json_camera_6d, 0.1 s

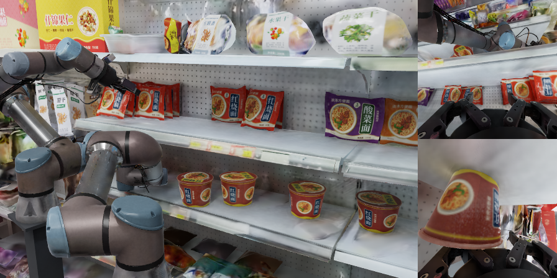R -443 64 1889, -30 -2 95, -92 25 -29, 88. L -297 -179 1469, 57 39 72, -73 -17 66, 87. Camera 632, 0 -97 -24
{"right": {"position": [-0.443, 0.064, 1.889], "rotation": [0.235, 0.968, 0.089, -0.925, 0.251, -0.286], "gripper": 0.088}, "left": {"position": [-0.297, -0.179, 1.469], "rotation": [-0.379, 0.906, -0.188, -0.729, -0.167, 0.663], "gripper": 0.087}}

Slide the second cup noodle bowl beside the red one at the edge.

{"right": {"position": [-0.425, 0.071, 1.870], "rotation": [0.224, 0.972, 0.072, -0.939, 0.235, -0.250], "gripper": 0.088}, "left": {"position": [-0.297, -0.179, 1.469], "rotation": [-0.379, 0.906, -0.188, -0.729, -0.167, 0.663], "gripper": 0.088}}
